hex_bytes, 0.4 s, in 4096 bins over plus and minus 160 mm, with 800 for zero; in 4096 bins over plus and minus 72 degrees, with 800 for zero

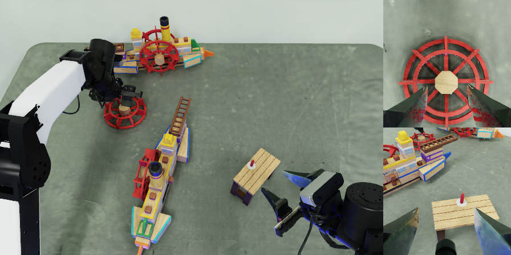R 175 543 238, -54 45 71, 80 0 60, 59. L -210 641 542, 8 93 37, 98 0 -22, 44. Camera 715, 0 82 57, 100 0 0

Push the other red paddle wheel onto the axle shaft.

8008008008007FC8035297C27E797F8008008007D3
